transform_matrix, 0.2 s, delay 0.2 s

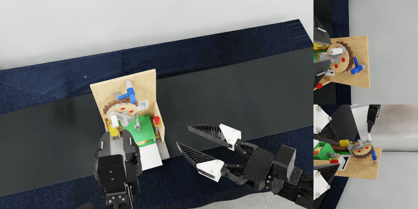R 418 -114 226, 68 68 -28, 71 -71 -1, 49. L 441 58 283, 92 -7 -38, -8 -100 1, 30. Camera 151 24 1007, 43 -10 -90, -22 -97 0
right matrix: 0.201 0.709 0.676 0.418 0.192 -0.705 0.682 -0.114 0.961 -0.007 -0.278 0.226; gripper: 0.049
left matrix: 0.377 -0.078 0.923 0.441 -0.024 -0.997 -0.074 0.058 0.926 0.006 -0.378 0.283; gripper: 0.030

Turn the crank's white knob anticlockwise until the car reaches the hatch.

right matrix: 0.201 0.708 0.676 0.418 0.192 -0.706 0.682 -0.114 0.960 -0.007 -0.278 0.226; gripper: 0.050
left matrix: 0.377 -0.075 0.923 0.444 -0.026 -0.997 -0.070 0.059 0.926 0.003 -0.377 0.281; gripper: 0.031
